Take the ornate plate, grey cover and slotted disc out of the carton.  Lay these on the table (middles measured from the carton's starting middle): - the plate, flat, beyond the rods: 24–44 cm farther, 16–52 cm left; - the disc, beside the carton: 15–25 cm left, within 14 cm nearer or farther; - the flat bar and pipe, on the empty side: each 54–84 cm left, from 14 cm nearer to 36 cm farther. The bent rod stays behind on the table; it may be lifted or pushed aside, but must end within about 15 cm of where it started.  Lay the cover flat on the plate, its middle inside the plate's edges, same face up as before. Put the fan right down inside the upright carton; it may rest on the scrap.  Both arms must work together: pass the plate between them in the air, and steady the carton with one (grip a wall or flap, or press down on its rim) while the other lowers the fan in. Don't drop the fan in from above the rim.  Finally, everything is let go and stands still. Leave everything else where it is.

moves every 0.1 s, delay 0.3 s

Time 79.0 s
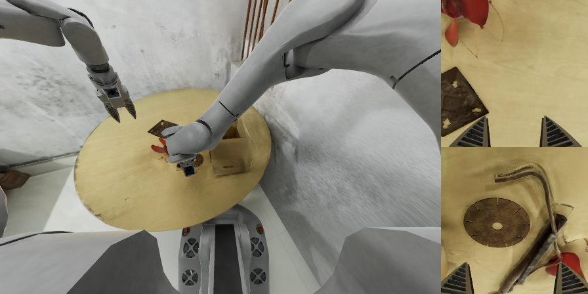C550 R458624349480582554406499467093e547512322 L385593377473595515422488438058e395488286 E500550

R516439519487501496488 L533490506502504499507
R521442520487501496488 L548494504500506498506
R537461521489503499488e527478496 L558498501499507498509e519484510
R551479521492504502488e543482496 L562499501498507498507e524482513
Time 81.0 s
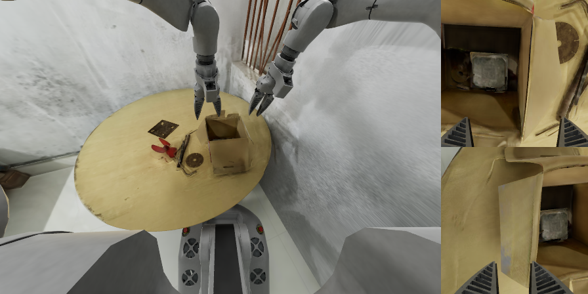C550 R544588382476597510403477488036e604507312 L489591379495599513403498476098e444474308 E500550

L512499500
L505498500
hold
hold
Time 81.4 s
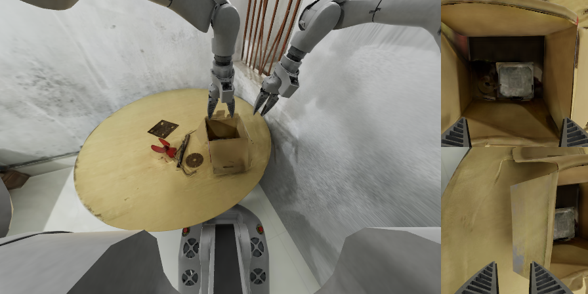C550 R548589383475596509403476490036e605509312 L503592379497599512402499481102e455477310 E500550

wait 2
L500506499
L500512500
L499528501
L497542503
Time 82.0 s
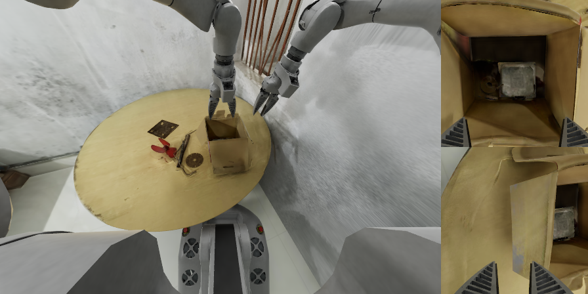C550 R547589383475596509404476490036e605509312 L503592379497599512402499481102e456477310 E500550

L497554502
L497560501
L497562499
L497562498
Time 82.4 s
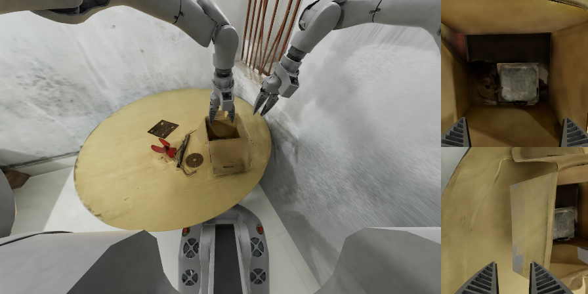C550 R547589383475596509404476490036e605509312 L502606380498599512402500482102e457483313 E500550

L497556498
L497550498
L499534499
L499522500
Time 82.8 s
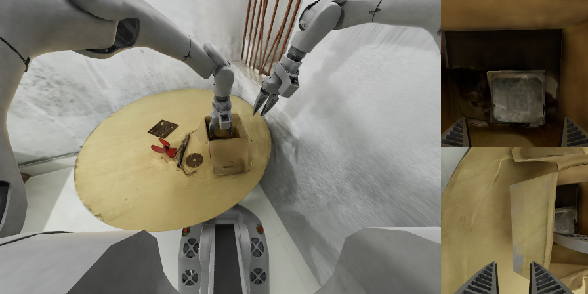C550 R547589383475596509404476490036e605509312 L501627380497599512402500482102e459493317 E500550

L499511502e499512503
L499507502e498509502
L499504501
L498501502
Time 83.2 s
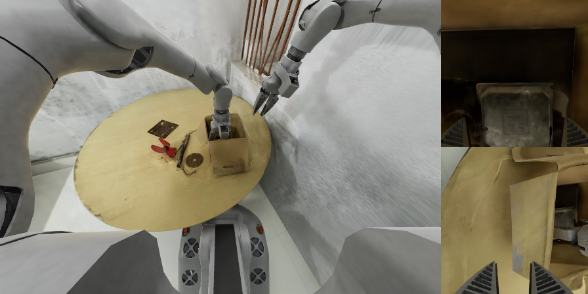C550 R547589383475596509404476490036e605509312 L501639379497599512402499482102e461501320 E500550

L499500503
L499500502
L499500502
L499499502
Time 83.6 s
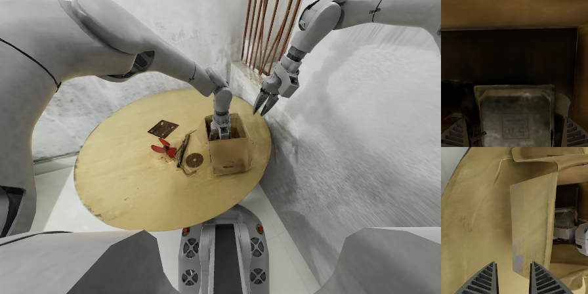C550 R547589383475596509404476490036e605509312 L501640379497599512402500481102e460502320 E500550

hold
hold
hold
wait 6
L500501500
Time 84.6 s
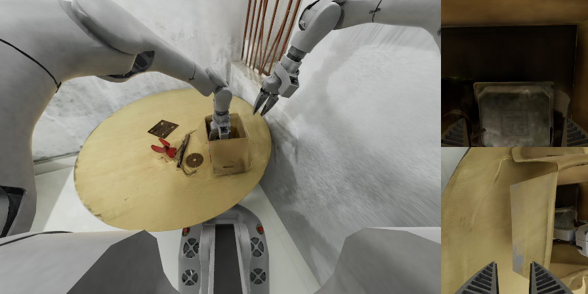C550 R547589383475596509404476490036e605509312 L501640380497599512402499481102e460503320 E500550

L500502500
L501502501
L501502502
L501501501499500500495
L501500500499500500495
L501500498499500500489
L501500498500500500489
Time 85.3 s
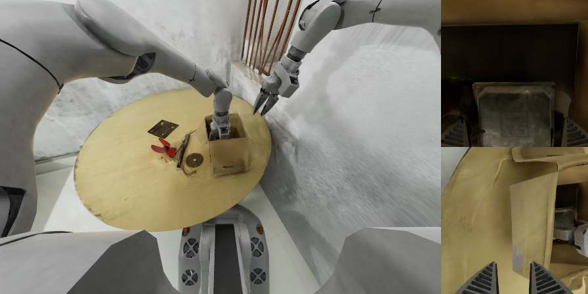C550 R547589383475596509404476490036e605509312 L501641380497599512402499481102e461503320 E500550

L502500498500500499489
L502500498500500499489
L501500499499500500489
L501500500499500500495
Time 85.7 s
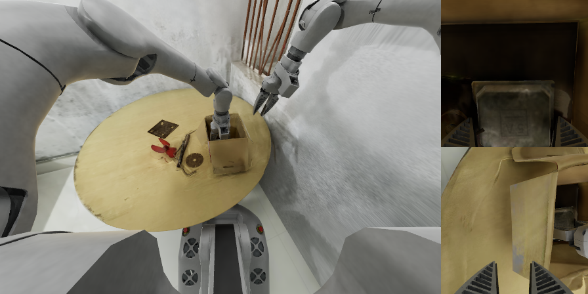C550 R547589384475596509404476490036e605509312 L501641380497599512402499481087e461504320 E500550

L501500499499500500495
L502500497500500499495
L502500497500500499505
L501500498
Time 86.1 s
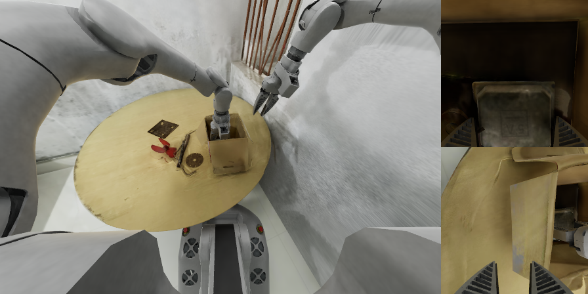C550 R547589384475596509404476490036e605509312 L501641381496599512402498481084e461504320 E500550

hold
hold
L501496500
L501492499
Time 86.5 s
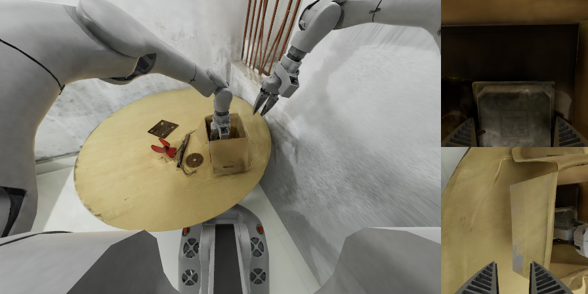C550 R547589384475596509404476490036e605509312 L501641380497599512402499481084e461503320 E500550

L501480498
L502470497
L505455495
L506445491
L506437491
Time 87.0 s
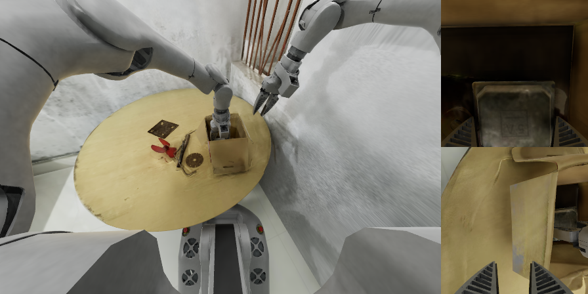C550 R547589384475596509404476490036e605509312 L501635380497599512402499481084e459498319 E500550

L505434491e485465486
L502433494e486467485
L497435496
L482443505
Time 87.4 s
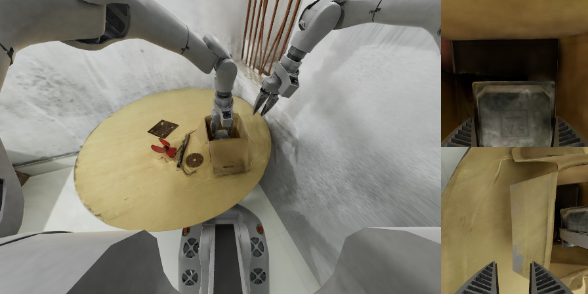C550 R547589384475596509404476490036e605509312 L504612376497599512402499481084e455485314 E500550

L468452513502500500500
L452472520504499500500
L443488524504498501500e476490491
L441496524503498501500e477495494
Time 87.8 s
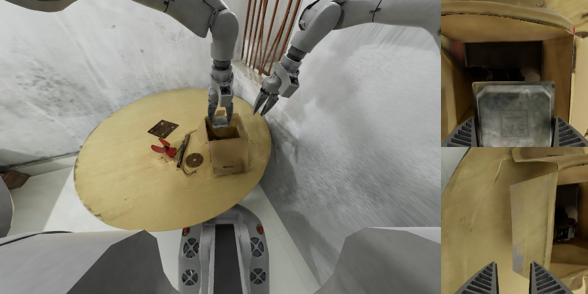C550 R547589383475596509404476490036e605509312 L497590377497599512402499481084e449476309 E500550

L443494526504499500500
L442501525505499500500
L442507524505498500500
L445516522504498500500
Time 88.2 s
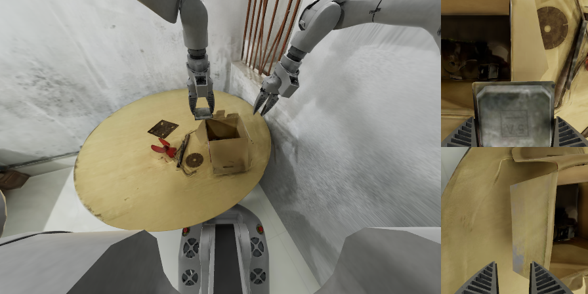C550 R547589383475596509404476490036e605509312 L473587387494598518402498479084e439474307 E500550

L446523521504498500500
L448531519505498500500
L450534519505497501500
L451536519505497501500
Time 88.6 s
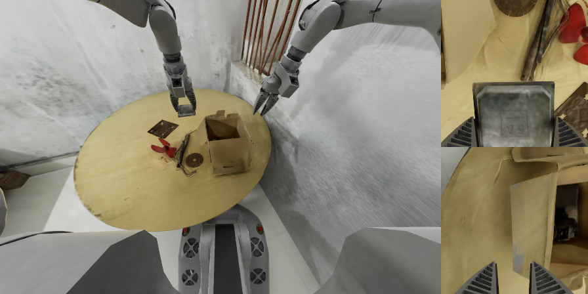C550 R547589383475596509404476490036e605509312 L453592396493597524403498478084e430476306 E500550

L450535520505497500500e479527505
L449535520505497500500e480529505
L449537519505497500500
L449537519505497501500
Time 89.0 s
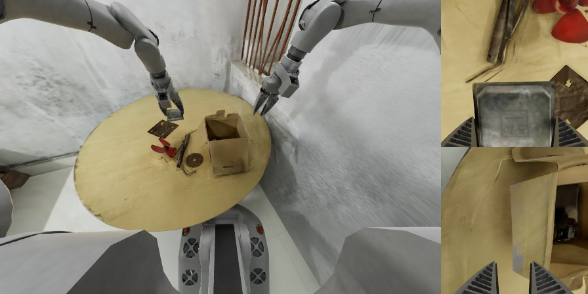C550 R547589383475596509404476490036e605509312 L433604404490594532403498475084e422484307 E500550

L448537519504497501500
L456540515503498501500
L463544511503498501500
L477544506
